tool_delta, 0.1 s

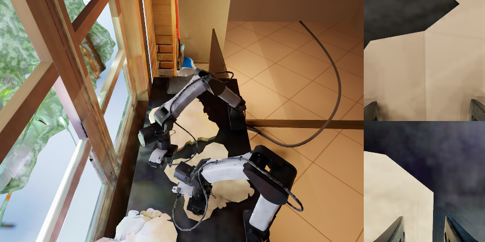R -71 905 596, 6 95 -31, -93 17 31, 35. L 67 921 414, 0 100 0, 34 0 94, 76. Camera 936, 0 72 69, 100 0 0

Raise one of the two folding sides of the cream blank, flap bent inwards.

R490500514502499502501 L498500509500500500499
